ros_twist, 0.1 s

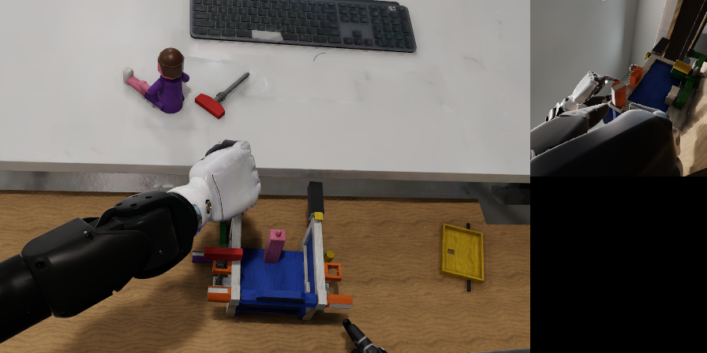R 304 -41 -43, 73 49 47, 55 0 -84, 23, tips -22 92 166, -23 137 174, -27 102 120, -46 104 116, -64 103 111. L 453 151 62, 63 13 -76, 37 -92 14, 43, tips -6 85 166, -5 146 176, 7 99 121, 26 105 118, 44 109 116. Camera 8 192 713, 57 -13 -81, -2 -99 14

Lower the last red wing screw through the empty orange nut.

right_twist: {linear: {x: 0.000, y: 0.000, z: 0.000}, angular: {x: 0.00, y: 0.00, z: 0.00}}
right_gripper: {position: 0.028}
right_thumb: {thumb_x: 0.000, thumb_y: -0.009, thumb_z: 0.003}
right_index: {index_x: 0.000, index_y: 0.000, index_z: 0.000}
right_middle: {middle_x: 0.000, middle_y: 0.000, middle_z: 0.000}
right_ring: {ring_x: 0.000, ring_y: 0.000, ring_z: 0.000}
right_little: {little_x: 0.000, little_y: 0.000, little_z: 0.000}
left_twist: {linear: {x: 0.081, y: -0.002, z: -0.018}, angular: {x: -0.16, y: 0.39, z: 0.28}}
left_gripper: {position: 0.041}
left_thumb: {thumb_x: 0.000, thumb_y: 0.000, thumb_z: 0.000}
left_index: {index_x: 0.000, index_y: 0.000, index_z: 0.000}
left_middle: {middle_x: 0.000, middle_y: 0.000, middle_z: 0.000}
left_ring: {ring_x: 0.000, ring_y: 0.000, ring_z: 0.000}
left_little: {little_x: 0.000, little_y: 0.000, little_z: 0.000}
